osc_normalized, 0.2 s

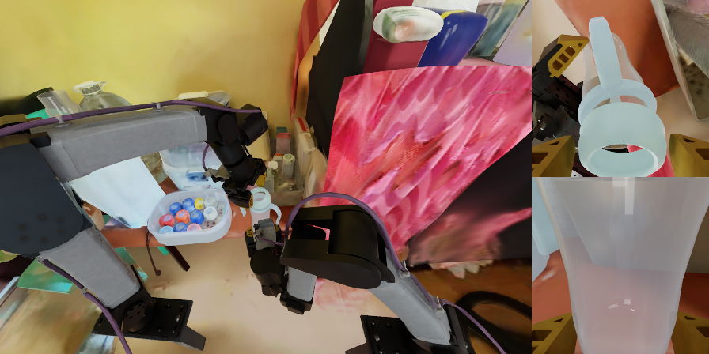R 249 49 25, 96 25 -11, 25 -97 1, 54. L 261 64 175, 9 -26 -96, 92 -34 18, 57. Camera -80 -5 558, 73 8 -68, 8 -100 -3

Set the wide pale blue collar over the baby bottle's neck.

[-0.005, 0.003, 0.001, 0.003, 0.001, 0.005, 0.02, 0.011, -0.007, -0.021, 0.114, 0.115, 0.001, 0.00]
